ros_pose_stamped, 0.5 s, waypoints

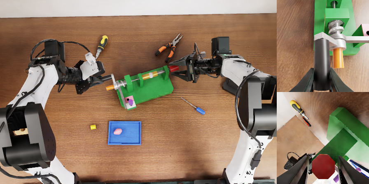R 442 -107 83, 18 88 -43, -68 -20 -70, 38. L 386 172 113, 19 -68 -71, -96 -29 3, 18. Camera 39 34 883, 36 0 -93, -2 -100 -1
right_pose: {position: {x: 0.4415, y: -0.1073, z: 0.0833}, orientation: {x: -0.765, y: 0.359, z: 0.125, w: 0.519}}
right_gripper: {position: 0.0377}
left_pose: {position: {x: 0.3857, y: 0.1721, z: 0.1130}, orientation: {x: 0.747, y: -0.546, z: 0.297, w: 0.236}}
left_gripper: {position: 0.0180}

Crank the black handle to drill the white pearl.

right_pose: {position: {x: 0.4415, y: -0.1072, z: 0.0835}, orientation: {x: -0.765, y: 0.359, z: 0.125, w: 0.519}}
right_gripper: {position: 0.0384}
left_pose: {position: {x: 0.3911, y: 0.1793, z: 0.0490}, orientation: {x: 0.739, y: -0.552, z: 0.309, w: 0.230}}
left_gripper: {position: 0.0030}
